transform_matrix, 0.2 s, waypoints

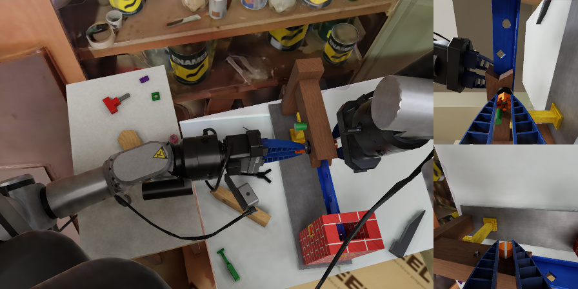R 521 6 131, 15 22 -96, -63 -73 -26, 19. L 463 57 127, 76 -65 -1, -3 -2 -100, 20. Camera 152 -21 775, 29 28 -91, 69 -72 0
right matrix: 0.766 -0.626 0.146 0.521 -0.642 -0.735 0.220 0.006 -0.030 -0.262 -0.965 0.131; gripper: 0.019
left matrix: -0.645 -0.035 0.763 0.463 -0.763 -0.025 -0.646 0.057 0.041 -0.999 -0.010 0.127; gripper: 0.020

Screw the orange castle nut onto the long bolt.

right matrix: 0.768 -0.626 0.137 0.520 -0.639 -0.736 0.224 0.007 -0.040 -0.260 -0.965 0.131; gripper: 0.000
left matrix: -0.601 0.231 0.765 0.462 -0.710 0.285 -0.644 0.058 -0.366 -0.930 -0.007 0.127; gripper: 0.000
